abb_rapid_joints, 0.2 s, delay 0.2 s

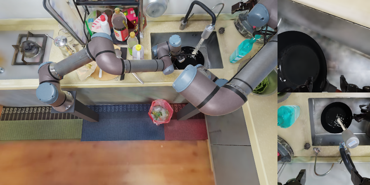R joints 44 -127 111 -94 -71 -41, 369 -582 428, 47 -2 -88, 1 100 -1, 88. L joints 14 -22 46 -128 -91 -102, 343 -339 -52, 5 -24 -97, -44 87 -24, 55. Camera -292 -25 1095, 31 0 -95, -2 -100 -1
T_ROB_R: MoveAbsJ [44.1,-127.4,111.1,-94.4,-71.1,-41.1], vmax, fine, tool0;
T_ROB_R: g_MoveTo 87.6;
T_ROB_L: MoveAbsJ [13.6,-22.0,46.0,-128.2,-91.0,-102.2], vmax, fine, tool0;
T_ROB_L: g_MoveTo 55.5;

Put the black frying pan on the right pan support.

T_ROB_L: MoveAbsJ [13.8,-21.0,45.5,-129.0,-91.3,-102.3], vmax, fine, tool0;
T_ROB_L: g_MoveTo 54.8;
